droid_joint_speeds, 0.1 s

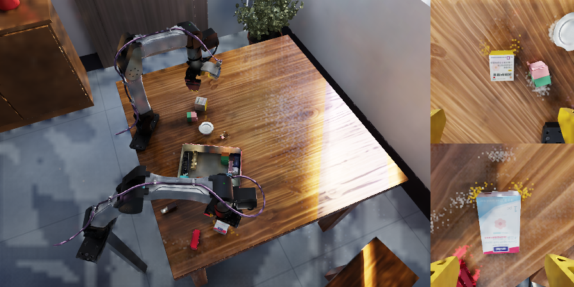R joints 17 132 118 -74 -2 -63, 435 -93 81, 2 4 -100, 98 -18 2, 66. L joints 47 91 82 -78 4 47, 204 433 173, 9 0 -100, 0 -100 0, 93. Camera 495 -430 1084, -14 53 -84, 97 24 -1

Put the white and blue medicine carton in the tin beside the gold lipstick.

[0.00, 0.03, 0.04, -0.03, 0.00, 0.00, 0.29, 0.00, 0.00, 0.00, 0.00, 0.00, 0.00, 0.00]
